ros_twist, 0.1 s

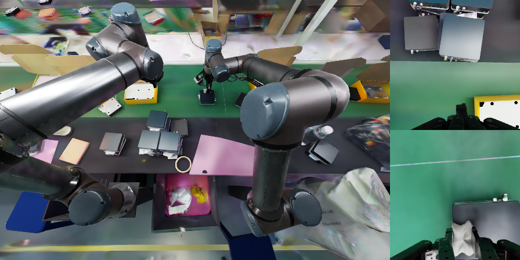R 668 -82 38, 0 1 -100, -100 5 0, 28. L 556 217 216, 0 0 -100, 0 100 0, 0. Camera 82 4 753, 37 0 -93, 0 -100 0

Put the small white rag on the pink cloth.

right_twist: {linear: {x: 0.002, y: -0.058, z: 0.006}, angular: {x: 0.00, y: 0.00, z: 0.00}}
right_gripper: {position: 0.000}
left_twist: {linear: {x: 0.000, y: 0.000, z: 0.000}, angular: {x: 0.00, y: 0.00, z: 0.00}}
left_gripper: {position: 0.000}
